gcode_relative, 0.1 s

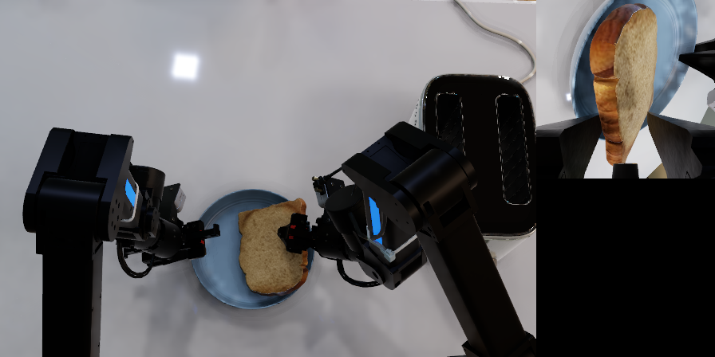R 280 -46 65, 38 56 -73, 9 77 63, 46. L 285 121 29, -3 -40 -92, 6 91 -40, 31. Camera -26 41 1170, 35 -5 -94, -15 -99 0

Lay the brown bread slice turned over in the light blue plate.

T1 G91 G1 X-2.2 Y-3.7 Z0.0 A0.0 B0.0 C0.0 S46.4
T2 G91 G1 X0.0 Y0.0 Z0.0 A0.0 B0.0 C0.0 S31.7
